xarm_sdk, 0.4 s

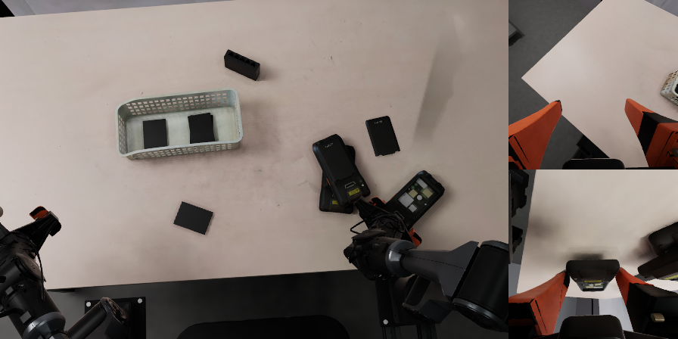R 152 -291 41, 36 -46 -82, 79 62 0, 74. L 176 433 170, 46 35 -82, 61 -80 0, 100. Camera 2 17 1105, 26 -3 -96, -10 -99 0
right.set_servo_cartesian([152.2, -291.2, 41.3, -179.8, 35.3, 128.3])
right.set_gripper_position(626)
left.set_servo_cartesian([175.6, 432.7, 169.6, 179.8, -35.1, 37.4])
left.set_gripper_position(850)

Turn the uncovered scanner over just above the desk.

right.set_servo_cartesian([151.3, -294.6, 42.0, -178.9, 36.0, 129.1])
right.set_gripper_position(456)
left.set_servo_cartesian([175.6, 432.7, 169.6, 179.9, -35.2, 37.4])
